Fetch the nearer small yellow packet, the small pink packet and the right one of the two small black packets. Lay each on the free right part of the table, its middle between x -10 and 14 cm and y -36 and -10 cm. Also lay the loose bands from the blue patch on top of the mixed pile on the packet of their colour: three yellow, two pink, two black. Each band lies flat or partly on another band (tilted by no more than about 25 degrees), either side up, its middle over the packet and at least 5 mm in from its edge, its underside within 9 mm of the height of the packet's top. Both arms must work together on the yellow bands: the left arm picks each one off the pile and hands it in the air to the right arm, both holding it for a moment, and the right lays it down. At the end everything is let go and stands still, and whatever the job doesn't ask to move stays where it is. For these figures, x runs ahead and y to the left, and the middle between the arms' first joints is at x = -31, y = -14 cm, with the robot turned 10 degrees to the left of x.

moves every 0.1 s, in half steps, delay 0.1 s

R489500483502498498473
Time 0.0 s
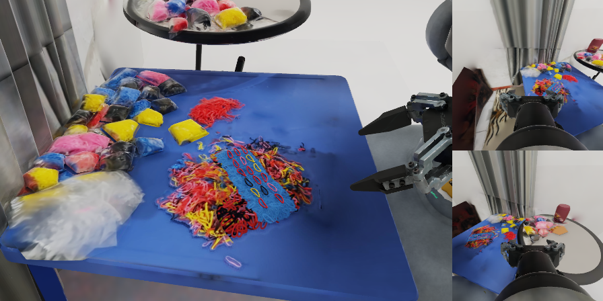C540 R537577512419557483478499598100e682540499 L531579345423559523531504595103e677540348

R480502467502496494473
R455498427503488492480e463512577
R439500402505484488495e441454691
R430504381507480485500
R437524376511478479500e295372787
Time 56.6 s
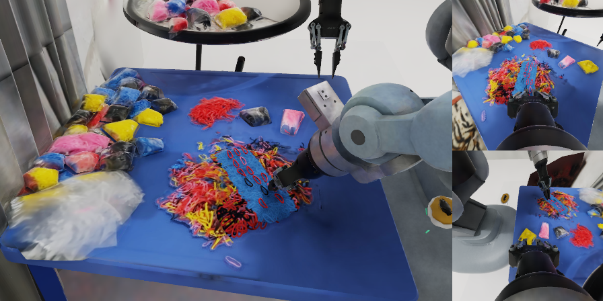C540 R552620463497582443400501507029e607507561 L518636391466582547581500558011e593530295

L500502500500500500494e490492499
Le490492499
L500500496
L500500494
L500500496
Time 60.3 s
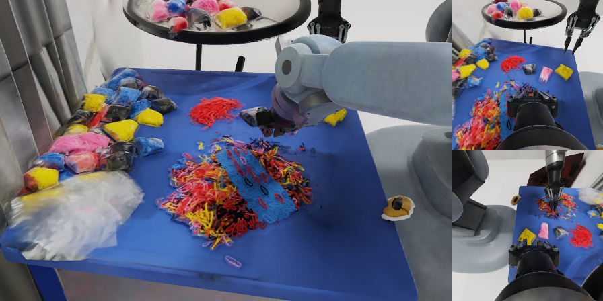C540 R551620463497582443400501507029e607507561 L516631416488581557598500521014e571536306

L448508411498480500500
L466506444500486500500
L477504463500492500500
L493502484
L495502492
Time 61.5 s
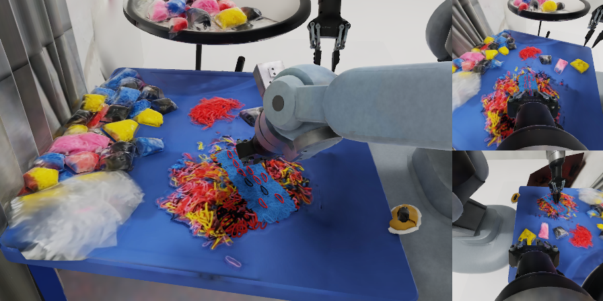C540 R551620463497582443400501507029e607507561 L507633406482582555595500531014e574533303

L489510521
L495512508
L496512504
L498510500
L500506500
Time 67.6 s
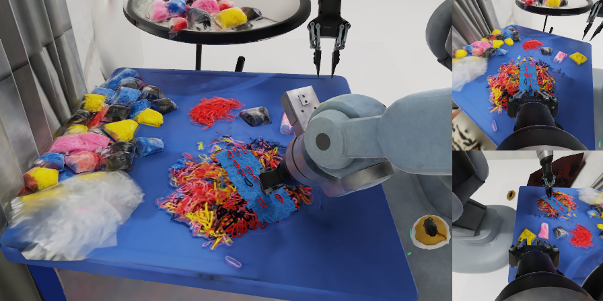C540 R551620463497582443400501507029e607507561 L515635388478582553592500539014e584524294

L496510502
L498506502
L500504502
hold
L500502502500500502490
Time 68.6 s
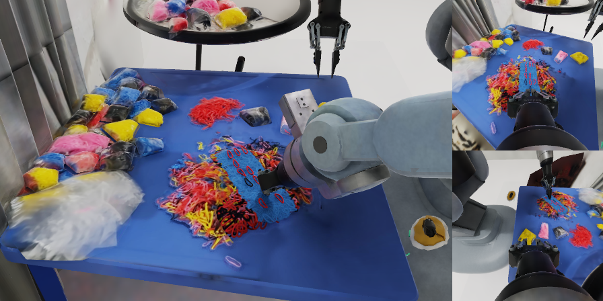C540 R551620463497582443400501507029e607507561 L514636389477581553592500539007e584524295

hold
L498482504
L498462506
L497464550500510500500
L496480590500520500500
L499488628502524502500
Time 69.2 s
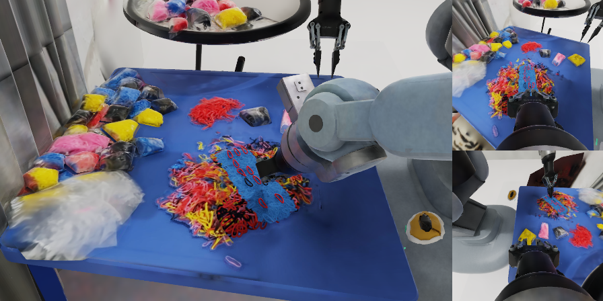C540 R551620463497582443400501507029e607507561 L514631398482582554595500532007e580526298

L497494627500524502500
L499496628502526500500
L495496627502526500500e435554577
L495498625500526500500e436548585
L495496629500524500500
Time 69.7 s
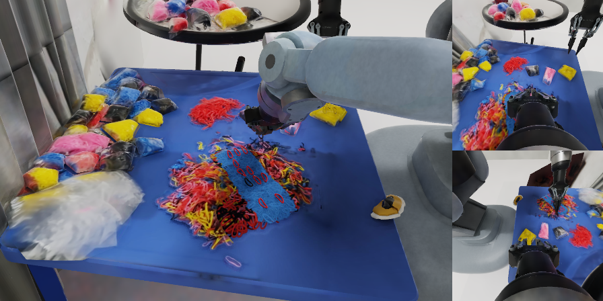C540 R551620463497582443400501507029e607507561 L515630430495581558600500509007e564538314

L492498615500522502500
L493500603500520500500
L495514567498514500500
L495526538498508502500
L499530510
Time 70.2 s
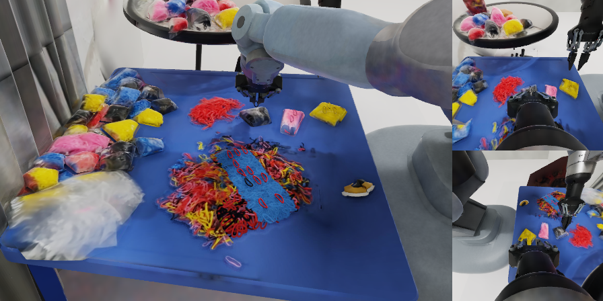C540 R551620463497582443400501507029e607507561 L513632452503582558600501494007e552544331

L500520504
L500510500500500498509
L502504500500500500509
L502502502500500500507
Le494492498
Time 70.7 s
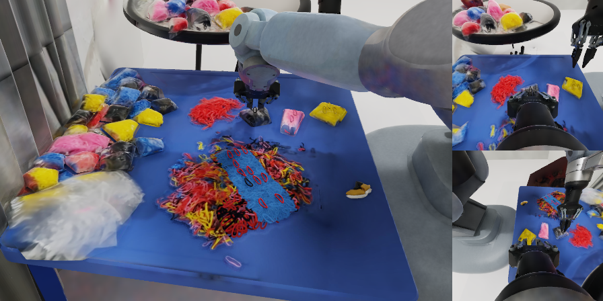C540 R551620463497582443400501507029e607507561 L513634452503582557600501494014e551545333

Le494492498
hold
hold
L497478492
L499460486502496500500
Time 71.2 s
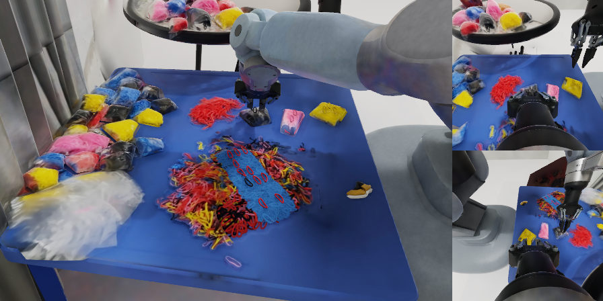C540 R551620463497582443400501507029e607507561 L514632451503582557600500494015e554543329

L494470440502484500500
L495490400500474500500
L499508370498468498500
L501504374500468500500
L501506370500470500500
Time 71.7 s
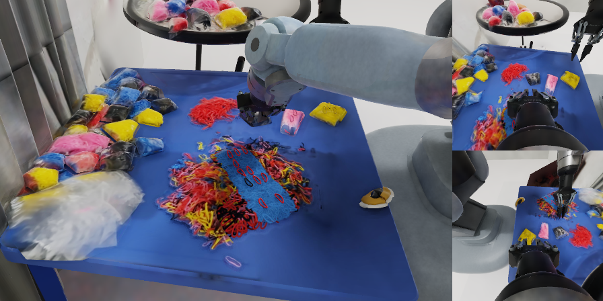C540 R551620463497582443400501507029e607507561 L511631424489582556598501519015e566538312

L501506370502470500500
L499506372500468500500
L501508372500468498500
L501504396500474498500
L500506410498478500500
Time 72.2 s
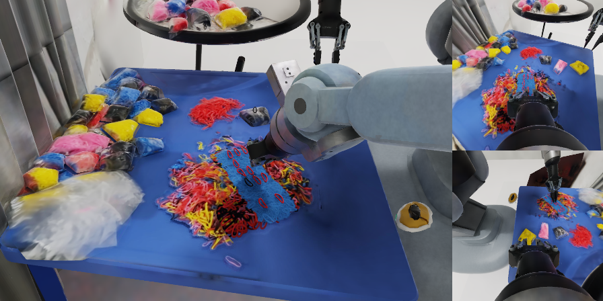C540 R551620463497582443400501507029e607507561 L511633396476582552591500542015e581530298

L500502448500488500500
L504504466500492498500
L499498486
L499500492
hold
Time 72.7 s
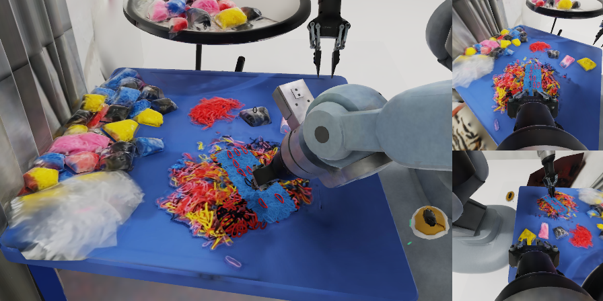C540 R551620463497582443400501507029e607507561 L511633388472582550588500548015e585527295

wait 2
L491502513
L480506527
L480508529
L485508521
L493510509
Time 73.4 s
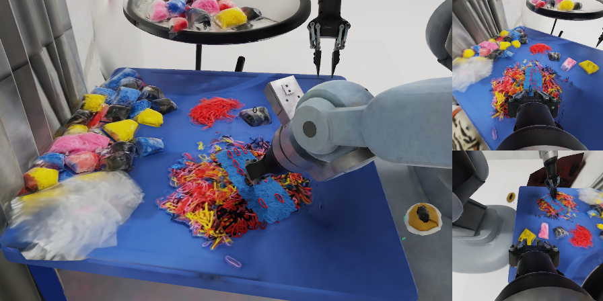C540 R551620463497582443400501507029e607507561 L508634393472582551587500548015e583529297

L496510506
L498510500
L498506502
L500504502
hold
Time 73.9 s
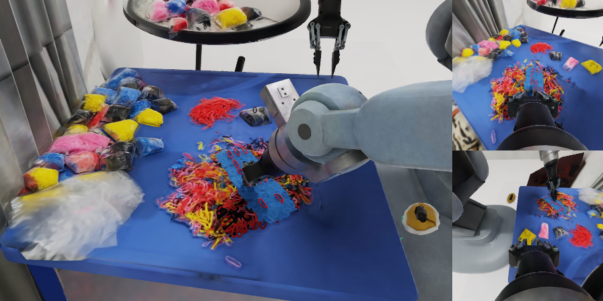C540 R551620463497582443400501507029e607507561 L507636393472582550587500549015e582531298

L500502502500502502490
L500502500500502502490
L502502500500500500494
Le492494499
Le492494499
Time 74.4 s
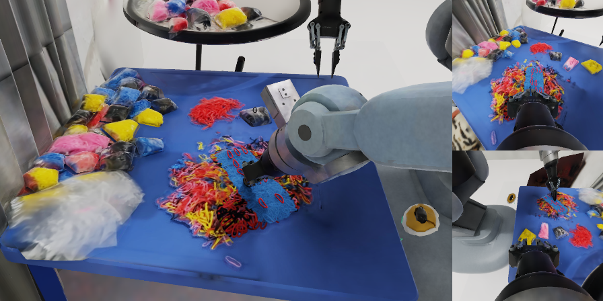C540 R551620463497582443400501507029e607507561 L507636394472581551588500548007e582530298

hold
hold
hold
L502480506
L505458510500502500500
L508462558500518500500
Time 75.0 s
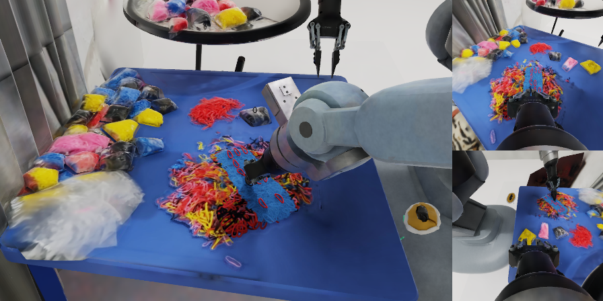C540 R551620463497582443400501507029e607507561 L508632396474582551589500546007e578531300

L511480601500530500500
L517490635502536502500
L519496633500536502500
L519498633500536500500
L517496633500538500500
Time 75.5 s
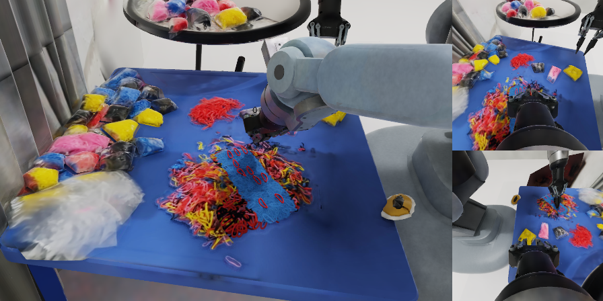C540 R551620463497582443400501507029e607507561 L513630424489582557598500519007e567537310

L513498623500536500500
L512498615500532502500
L506512580500522502500
L504522552500514500500
L497528516
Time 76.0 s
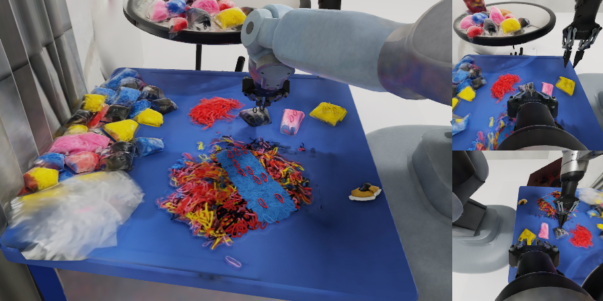C540 R551620463497582443400501507029e607507561 L517632448503581558600500495007e553542327

L498520506
L498512498500500500509
L500506502500500500509
L500500502500500500507
hold
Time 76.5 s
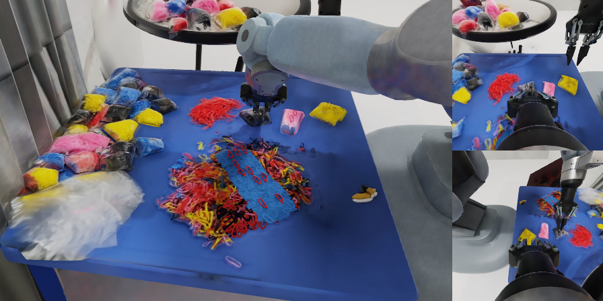C540 R551620463497582443400501507029e607507561 L517635449503581558600500494014e552543330

hold
hold
L500480500
L500460498
L493448462500500502535
L489446429500500502535
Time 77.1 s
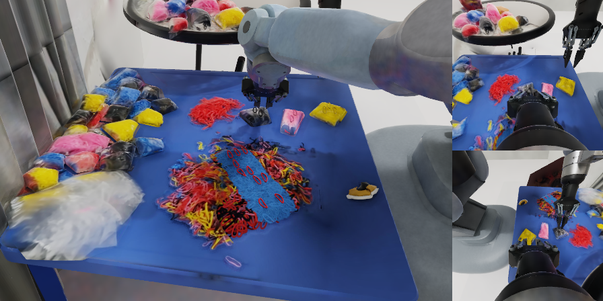C540 R551620463497582443400501507029e607507561 L517629447504582558600500494024e553539325

L487450401500500500525
L491448398502500502508
L490456410
L495462426
L495472454
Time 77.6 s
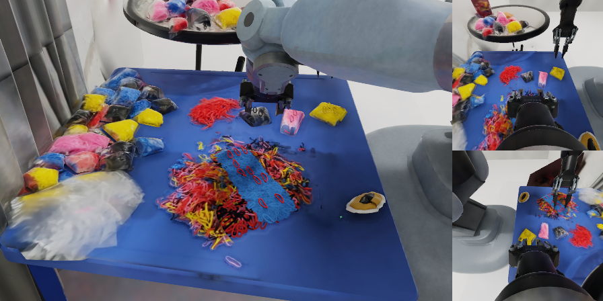C540 R551620463497582443400501507029e607507561 L515618423503582558600500494049e559529310

L494482466
L497490488
L498494494
hold
hold
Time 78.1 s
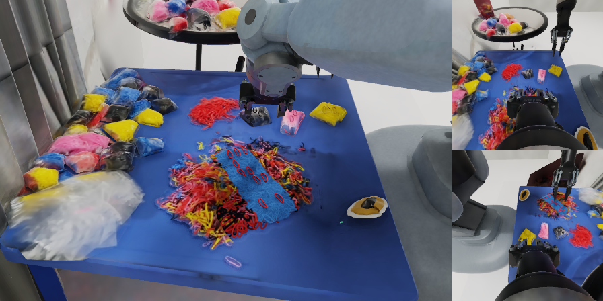C540 R551620463497582443400501507029e607507561 L515616419503582558600501494049e562526306

hold
hold
hold
hold
hold
